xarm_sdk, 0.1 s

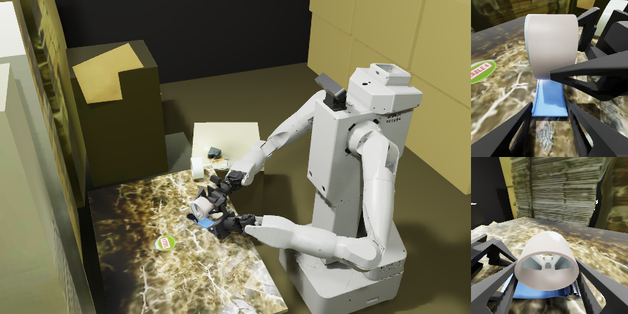R 699 43 68, 87 49 -7, 49 -87 0, 84. L 675 111 19, 43 -75 -51, -87 -50 0, 59. Base. Camera 1095 1440 1307, -30 -77 -56, -93 36 0
right.set_servo_cartesian([699.4, 42.7, 67.8, 177.7, -86.2, 31.4])
right.set_gripper_position(794)
left.set_servo_cartesian([675.1, 111.3, 19.4, 179.8, -59.7, -59.9])
left.set_gripper_position(555)
base.move(0.0, 0.0, 0.0)

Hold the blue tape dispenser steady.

right.set_servo_cartesian([699.5, 42.6, 67.9, 177.6, -86.2, 31.5])
right.set_gripper_position(737)
left.set_servo_cartesian([674.8, 110.9, 19.3, 180.0, -59.6, -60.3])
left.set_gripper_position(458)
base.move(-0.2, 0.0, 0.0)
